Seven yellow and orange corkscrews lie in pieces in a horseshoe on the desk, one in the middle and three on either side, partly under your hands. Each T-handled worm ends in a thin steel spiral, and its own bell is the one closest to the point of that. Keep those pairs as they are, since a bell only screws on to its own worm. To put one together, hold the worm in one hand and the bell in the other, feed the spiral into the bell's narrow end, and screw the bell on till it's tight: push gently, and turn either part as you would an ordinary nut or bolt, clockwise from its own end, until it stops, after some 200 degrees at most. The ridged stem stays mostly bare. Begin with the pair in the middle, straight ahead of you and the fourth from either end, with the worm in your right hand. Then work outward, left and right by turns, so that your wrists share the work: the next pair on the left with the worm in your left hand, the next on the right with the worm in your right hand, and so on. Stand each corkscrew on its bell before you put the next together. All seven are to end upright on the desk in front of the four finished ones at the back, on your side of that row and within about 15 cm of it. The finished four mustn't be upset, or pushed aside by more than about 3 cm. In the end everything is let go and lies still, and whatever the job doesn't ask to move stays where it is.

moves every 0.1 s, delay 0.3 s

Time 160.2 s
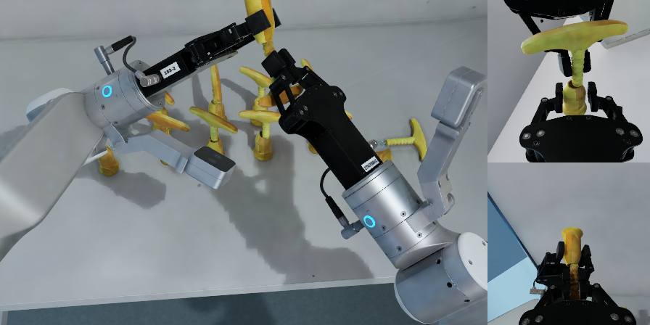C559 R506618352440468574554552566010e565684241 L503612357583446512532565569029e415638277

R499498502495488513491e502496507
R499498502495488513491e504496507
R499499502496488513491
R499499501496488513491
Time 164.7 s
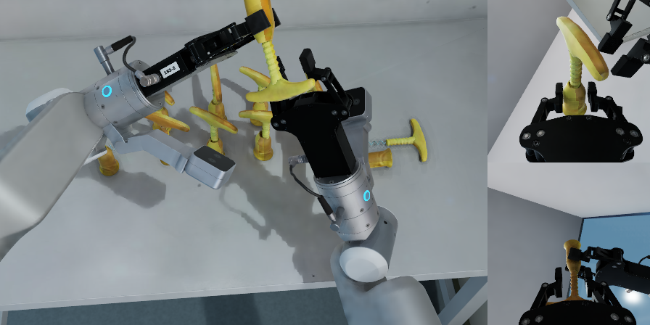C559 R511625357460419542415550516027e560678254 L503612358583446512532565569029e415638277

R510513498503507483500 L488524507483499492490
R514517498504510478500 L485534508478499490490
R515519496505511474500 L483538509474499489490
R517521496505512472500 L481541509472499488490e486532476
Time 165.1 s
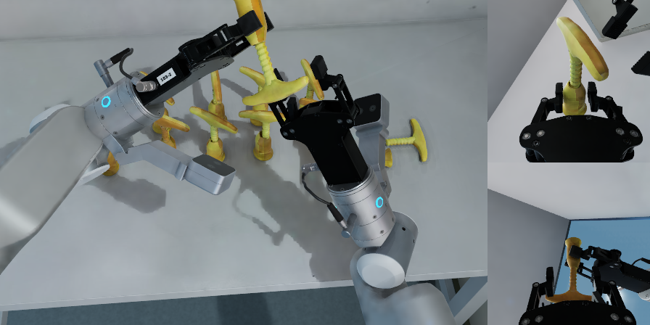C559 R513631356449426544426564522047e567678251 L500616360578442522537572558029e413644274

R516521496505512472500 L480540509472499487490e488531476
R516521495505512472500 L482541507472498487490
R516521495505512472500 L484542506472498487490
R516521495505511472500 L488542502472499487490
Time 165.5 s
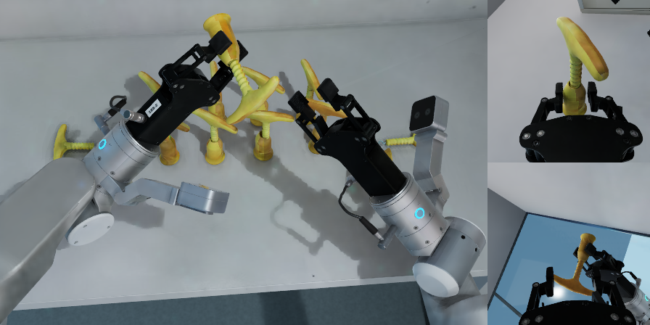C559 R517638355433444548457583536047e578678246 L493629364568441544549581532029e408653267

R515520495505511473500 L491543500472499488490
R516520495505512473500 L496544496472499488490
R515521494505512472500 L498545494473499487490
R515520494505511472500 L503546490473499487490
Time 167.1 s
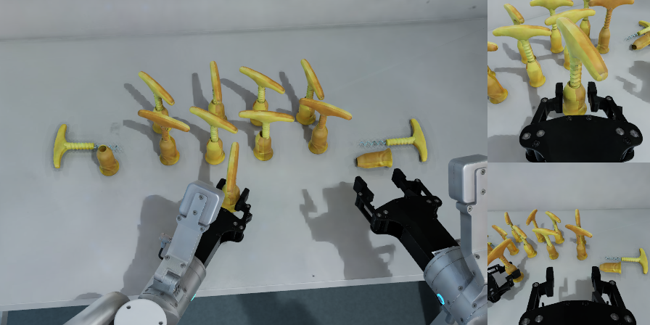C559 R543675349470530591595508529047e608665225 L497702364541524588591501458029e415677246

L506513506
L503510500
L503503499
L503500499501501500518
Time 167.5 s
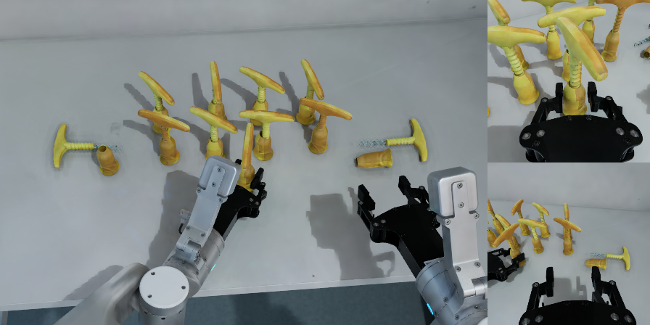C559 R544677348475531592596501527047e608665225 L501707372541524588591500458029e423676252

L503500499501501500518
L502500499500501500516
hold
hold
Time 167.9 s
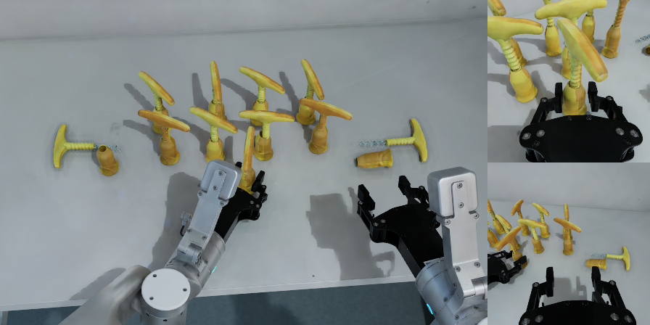C559 R544677348475531592596501526047e608665225 L501709372541524588590500457041e424677253

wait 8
L497496495
L495491489
L486486483500498500500
L479482479499497500500
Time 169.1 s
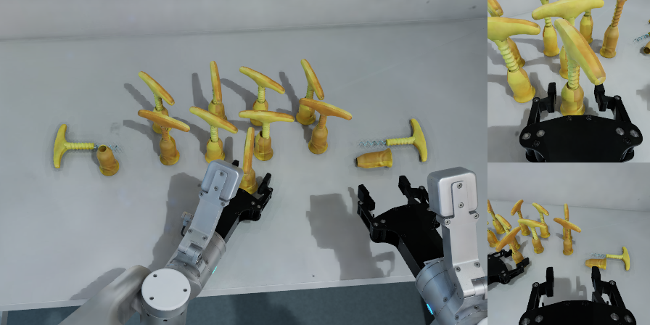C559 R544677348475531592596501526047e608665225 L502708372542523588590500457046e423677252

L459488489498492500500
L443495500498487501500
L435500506498485501500
L435501508498485500500
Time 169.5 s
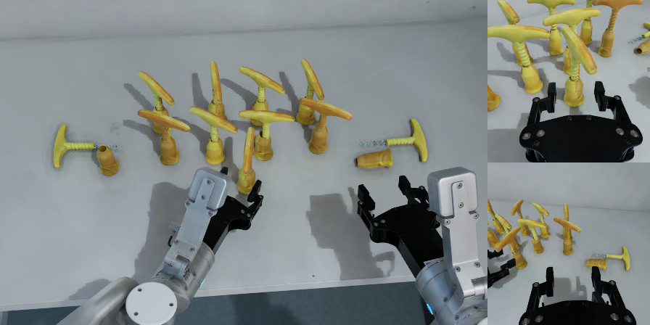C559 R544677348475531592596501526047e608665225 L493701365538525589592500461046e415677246

L435502509497484501500
L437502508497484501500
L447500506498487500500
L455501505498489500500
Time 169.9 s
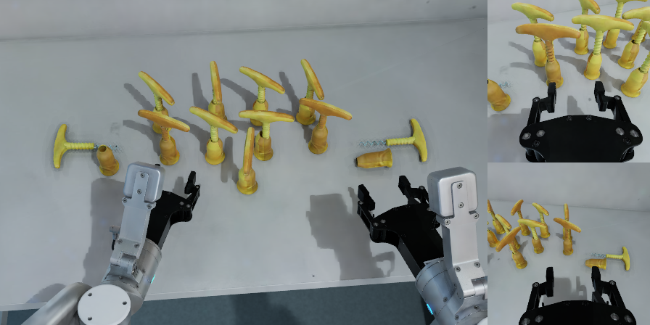C559 R544677348475531592596501526047e608665225 L466702368517528594598500482046e408677241

L468501504499492501500e500503495
L477501503499495501500e501503496
L489503501
L496501500
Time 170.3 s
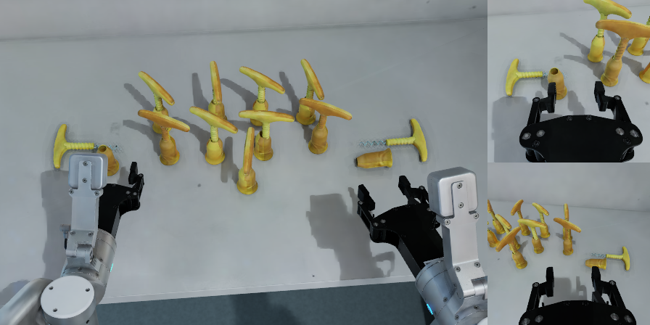C559 R544677348475531592596501526047e608665225 L450701370503530595600500497046e405676239

L499502500
hold
hold
hold
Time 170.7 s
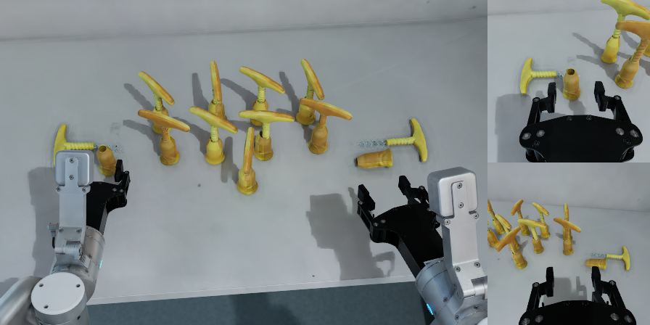C559 R544677348475531592596501526047e608665225 L445702371500531595600501500046e406677239

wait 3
L499506504
L499511509
L500514516501500500500
L501515520
L501512518
L502506516
L502501509501500500460
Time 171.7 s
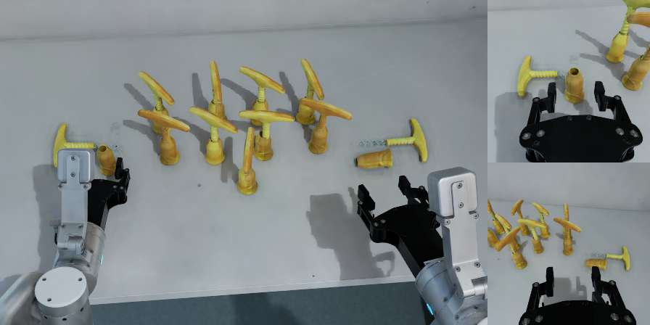C559 R544677348475531592596501526047e608665225 L445707375500531595600500500046e408677241

L501499503501500500460
L501499501501500500467
L501499500501500500472
L501499500500500500472
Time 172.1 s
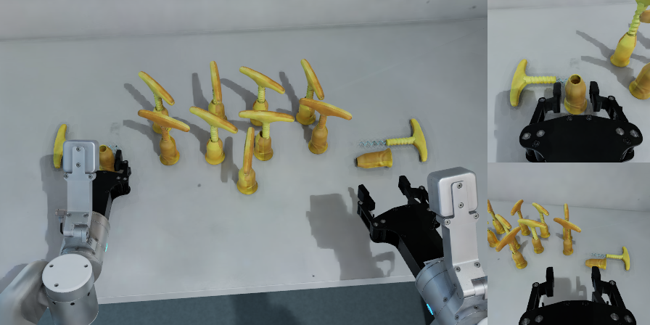C559 R544677348475531592596501526047e608665225 L445709380500530595600500500031e411677245

L501500500500500501472
hold
hold
hold
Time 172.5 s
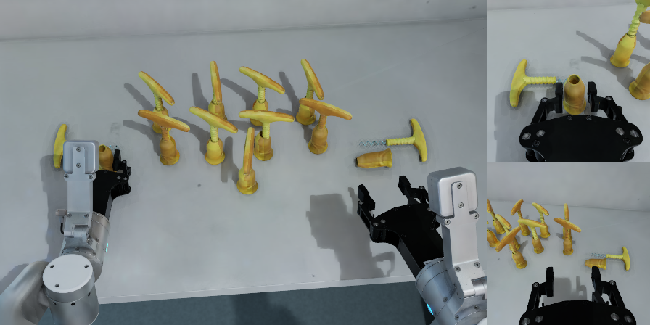C559 R544677348475531592596501526047e608665225 L445709380499530595600500501029e411677245

hold
L500492500
L500484500
L509475493
L517472486
L535481473
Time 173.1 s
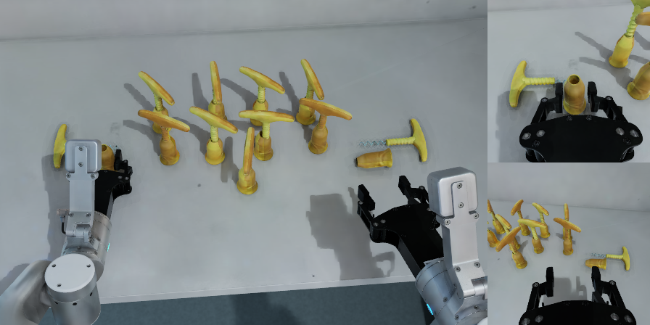C559 R544677348475531592596501526047e608665225 L446708380499530595600501500029e411677245

L545489463
L553500460499501499490
L551504462
L532519477
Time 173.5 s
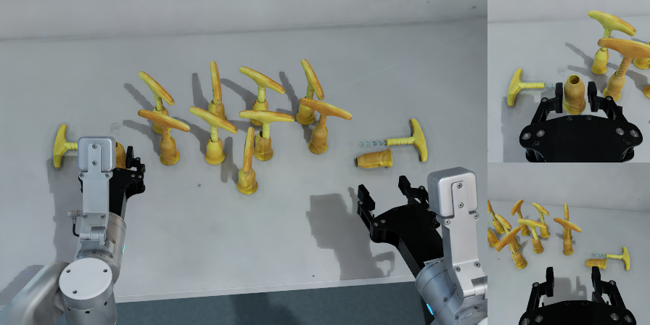C559 R544677348475531592596501526047e608665225 L457698370498530596600501502029e412679242

L514531490
L501529497
L501521498
L501510499
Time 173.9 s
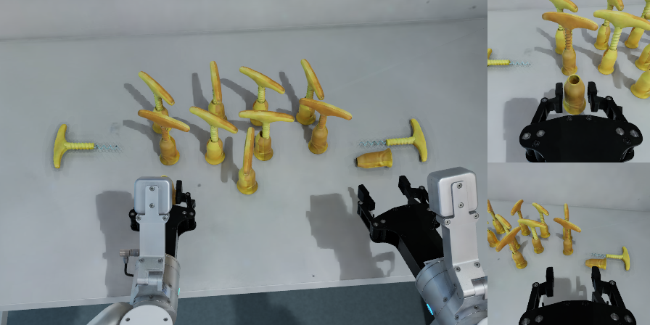C559 R544677348475531592596501526047e608665225 L470702361499529596600500501029e417683238

L501505499
L501501500499501499520
L501501500499501499520
L500500500500500500517e503502497
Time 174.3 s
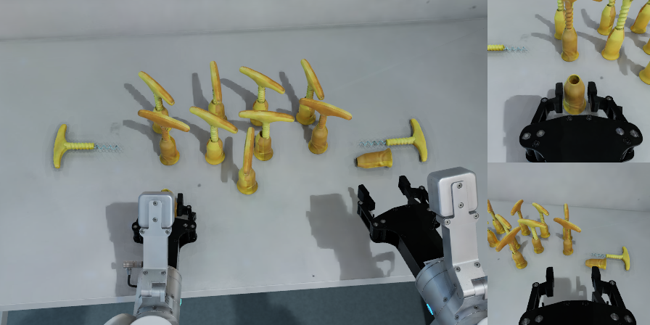C559 R544677348475531592596501526047e608665225 L470709360498530595600501501029e418683237

L499500500500500500505e503502497
hold
hold
hold
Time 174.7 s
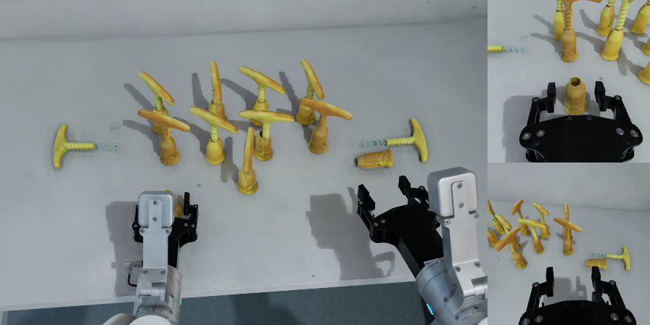C559 R544677348475531592596501526047e608665225 L470709361499530595600500501047e419684237

hold
hold
hold
hold
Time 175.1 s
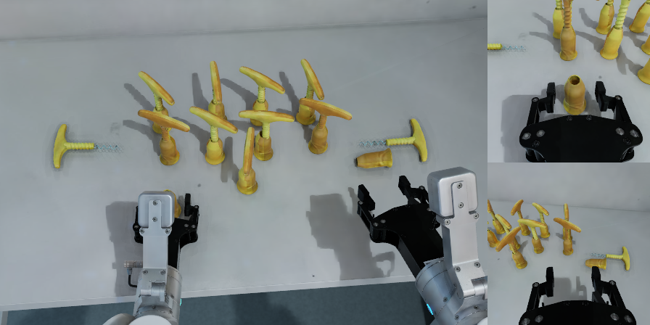C559 R544677348475531592596501526047e608665225 L471709360499531595600500501048e419684236

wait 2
R493502500 L500494494
R486503500501499500500 L500489488
R473507500501497500500 L495478482500499500484
R465510501501497500500 L492470477499499500484
R452513501502496501500 L473471499498500500489
R444515501502495501500 L454478521496500500500
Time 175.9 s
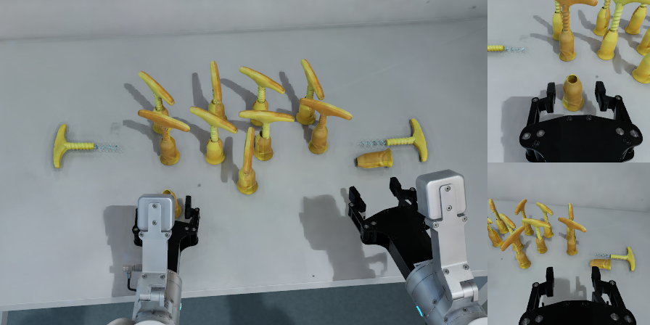C559 R540678348474530592596500527047e606667226 L471705357500531595600500501045e417684235

R439517501502495501500 L439485535495498501500
R438517501502495501500 L438493537495499501500
R437518501502494502500 L436502537495498501500
R437517501502494501500 L435506537495498501500
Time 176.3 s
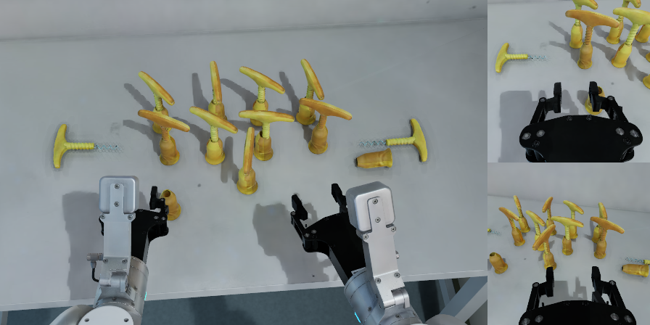C559 R520684348469528591594499533047e596674232 L459697359500536593600499500032e410681234

R439518501501495501500 L447511531495499501500
R441518501502495501500e458511511 L454514525496498501500
R455521505502496500500e464508508 L472516516497499500500
R466525507 L482515510
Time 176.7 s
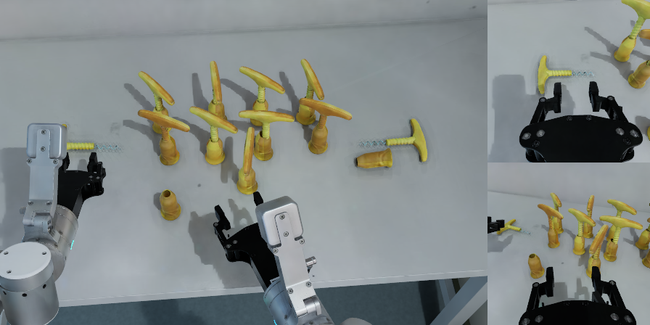C559 R494691349461524589592500540047e581680238 L436698373500544590600500500032e402674240

R482522509 L492509504
R490517507 L497503501
R498509505
R499502502
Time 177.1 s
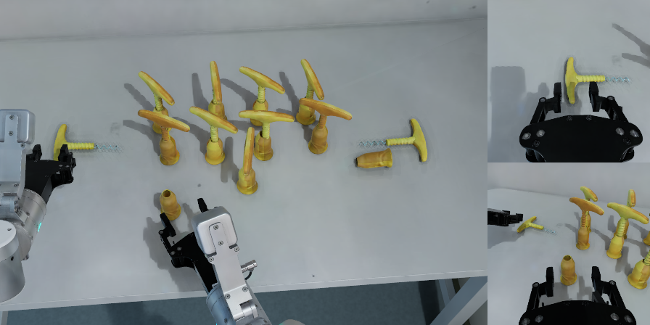C559 R477700351457522588590500544047e567683242 L425704379499547588600500501032e401671244

hold
hold
hold
hold
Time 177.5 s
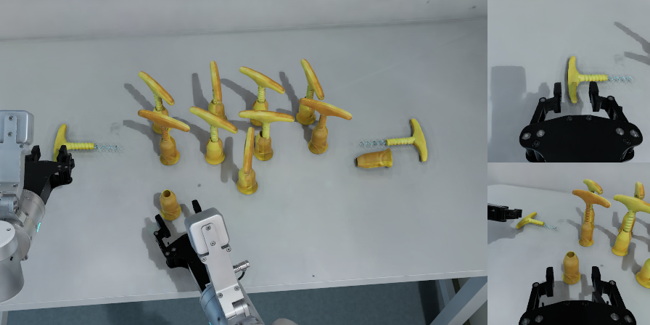C559 R476703352457523588590500544047e565683243 L425705379499547588600500501032e401671244

hold
R497505504 L499504503
R495510508 L499509506
R493514514500499501500 L500516509
R491515518 L500520512500500501500
R493512517 L501518508
R493506514 L502513504
R497503508500501500460 L501510501
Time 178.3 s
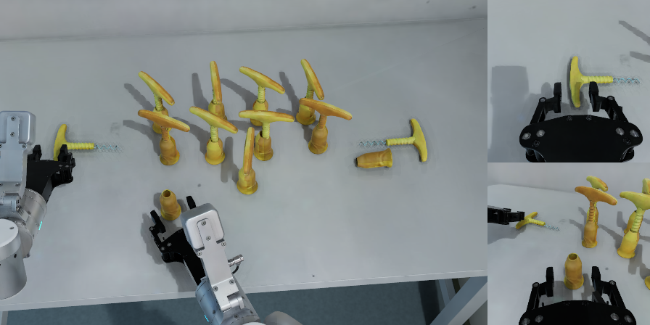C559 R473707356456522587589500545047e561683245 L424709382498546589600501502032e403671246

R499500503500501500460 L501509500
R501500500499500500465e504497505 L502505500499501500468
R501500500499500500473e504497505 L502502500499501500468
R502500501500500499473 L501500500500500500480
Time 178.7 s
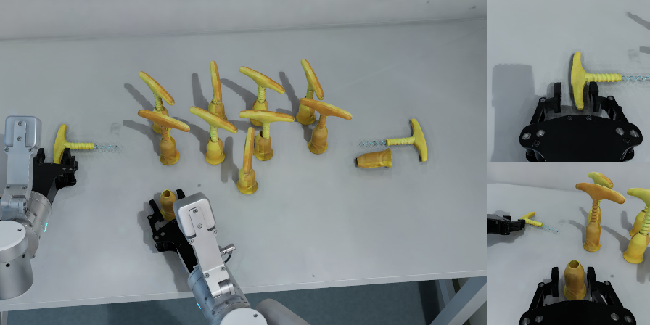C559 R471709361456522587590500545031e557681249 L424714383498546589600501502032e405671248

R501501500500500500473 L501501499500500500487
L501501499500500500487
L501500500500500500487
hold
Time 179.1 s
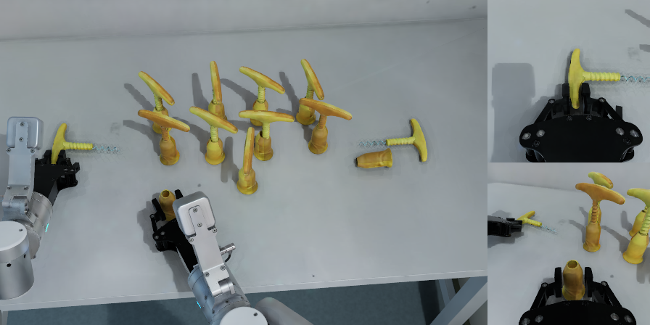C559 R471709361456522587589501545028e557680250 L424715383498547588600501501014e405671248

hold
R501493500
R501485500
R501469500505500498490 L500492500
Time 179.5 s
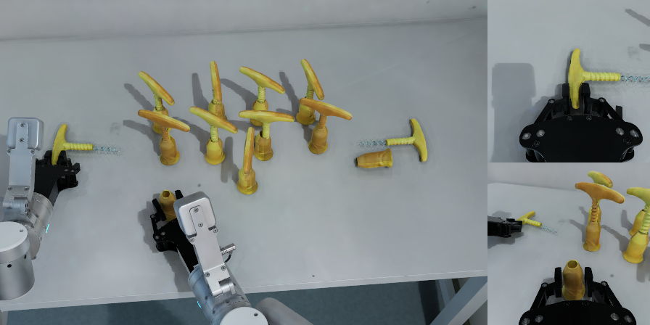C559 R471709361456522587589501545028e558680250 L424715383498547588600501501014e405671248

R502458500509500497490 L500484500
R502452497518498494490 L501473492500495499490
R504449494524497491490 L502467484500490499490
R505450492526497489490 L512476466501482499490
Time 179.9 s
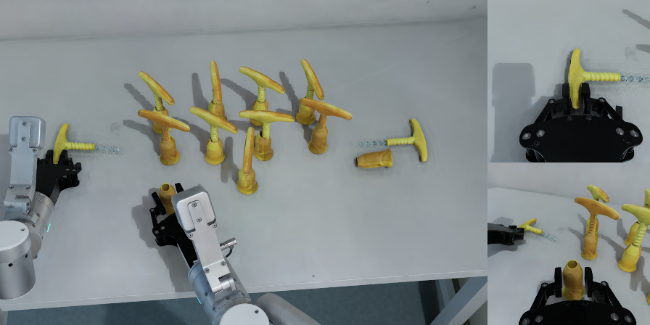C559 R472701361457520588590497544028e560680250 L425713383499547588600502501014e405672248

R505447492527498489490 L517488452501474499490
R505448493527497489490 L526502446499474497490
R504449493527497489490 L524505449500475497490
R505451493527498489490 L516519470500485498490
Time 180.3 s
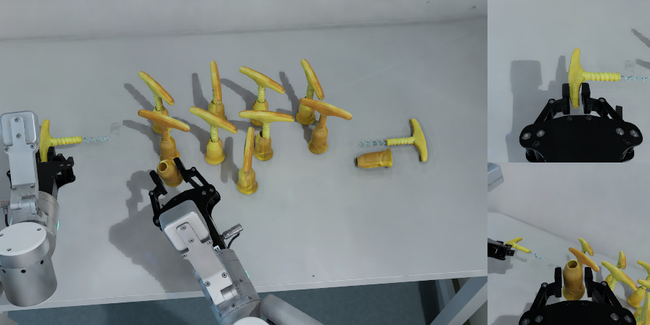C559 R474680358455495589586470541028e567677252 L425702373478546586597503524014e408676243

R504453492527497490490 L512533489499496498490e524511487
R506458493527497489490 L500530496e515508489
R507463494527498489490 L501524497
R506467494527498489490 L499511499
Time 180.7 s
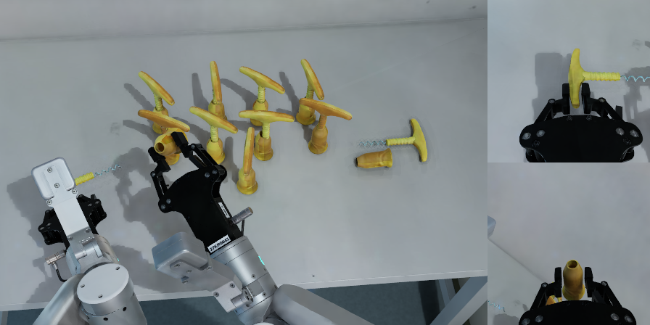C559 R475660355449468580577443527028e574672257 L432706358455546577587500550014e423685237

R506470494527498489490 L499504500
R507474495527498489490 L500501500500500500519
R506478495527498489490 L500501500500500500519
R506481495527498488490 L500501500500500500516
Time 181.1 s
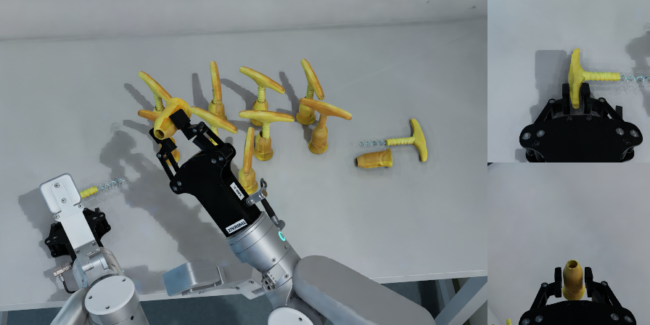C559 R477644351439448560566425502028e578665262 L432713357455547576586500551014e426686235

R506482495527498488490 Le506502497
R507482495527498489490e496483513 Le507502497
R506482495526498490490e494483513 L500502499
R505483497521498492490
